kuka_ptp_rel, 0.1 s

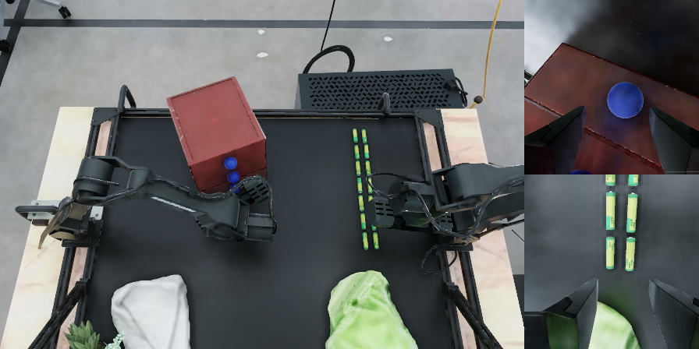R joints 4 48 36 -62 1 93, -9 -297 111, 0 29 -96, 0 -96 -29, 36. L joints -4 122 80 -49 -47 53, 98 74 61, 73 -4 -68, -35 83 -43, 46. Camera -309 -5 1037, 42 1 -91, 1 -100 -1

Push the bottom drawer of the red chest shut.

R: GRIP(37.0)
L: PTP_REL {A1 -0.21, A2 0.00, A3 0.46, A4 -0.71, A5 0.01, A6 -0.34}
L: GRIP(46.0)
